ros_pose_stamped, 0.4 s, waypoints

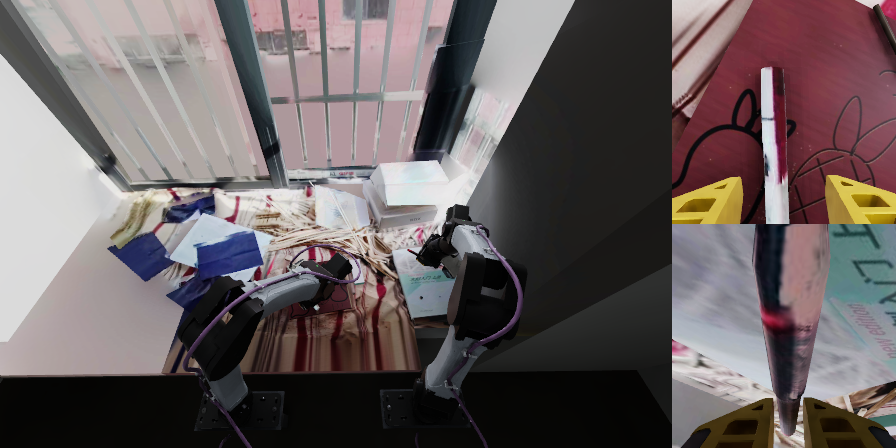R 405 -299 72, 31 23 -92, -78 61 -11, 10. L 296 69 44, 35 28 -89, 61 -79 0, 39. Camera -54 -26 821, 63 1 -78, -1 -100 -2
right_pose: {position: {x: 0.4046, y: -0.2994, z: 0.0719}, orientation: {x: -0.440, y: 0.876, z: 0.034, w: 0.195}}
right_gripper: {position: 0.0103}
left_pose: {position: {x: 0.2957, y: 0.0691, z: 0.0444}, orientation: {x: -0.922, y: -0.312, z: -0.217, w: 0.076}}
left_gripper: {position: 0.0386}

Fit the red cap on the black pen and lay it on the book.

right_pose: {position: {x: 0.3978, y: -0.2894, z: 0.0395}, orientation: {x: -0.429, y: 0.878, z: 0.076, w: 0.198}}
right_gripper: {position: 0.0033}
left_pose: {position: {x: 0.3002, y: 0.0792, z: 0.0450}, orientation: {x: -0.910, y: -0.321, z: -0.249, w: 0.082}}
left_gripper: {position: 0.0378}
